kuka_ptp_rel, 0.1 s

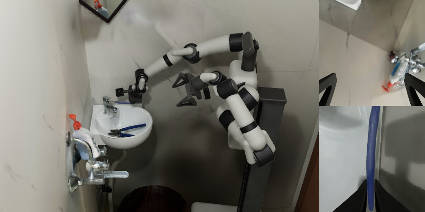R joints -79 -3 -115 -28 122 46 19, 565 -180 22, 31 -34 -89, 23 -88 42, 10. L joints 41 74 126 -139 31 -36 -91, 277 245 363, 79 -2 -62, -30 86 -41, 89. Camera 159 1513 1181, 12 -82 -56, -99 -15 0

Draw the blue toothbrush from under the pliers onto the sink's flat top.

R: PTP_REL {A1 0.57, A2 -0.67, A3 -0.64, A4 1.07, A5 0.00, A6 0.11, A7 -0.13}
R: GRIP(3.5)
